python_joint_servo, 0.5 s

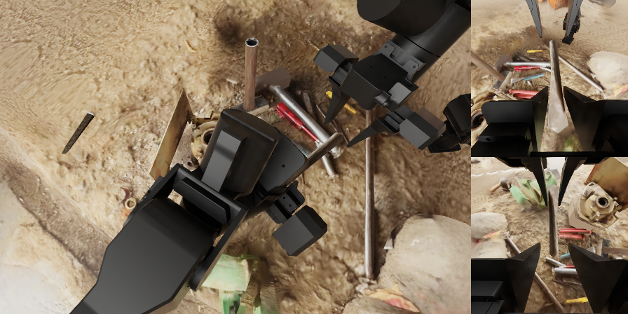R joints 5 84 84 -63 -15 -24, 128 -153 231, -2 50 -86, 100 -2 -3, 45. L joints -10 111 97 -30 14 13, 129 -45 197, -1 -74 -67, -100 1 0, 20. Camera 63 101 592, 33 -24 -91, -61 -79 -1
right.servo_j([0.084, 1.471, 1.471, -1.106, -0.261, -0.418])
right.gripper.move(0.045)
left.servo_j([-0.180, 1.935, 1.691, -0.528, 0.245, 0.228])
left.gripper.move(0.020)

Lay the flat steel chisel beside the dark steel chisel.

right.servo_j([0.062, 1.428, 1.435, -1.083, -0.288, -0.426])
left.servo_j([-0.166, 1.923, 1.674, -0.527, 0.230, 0.203])
left.gripper.move(0.000)
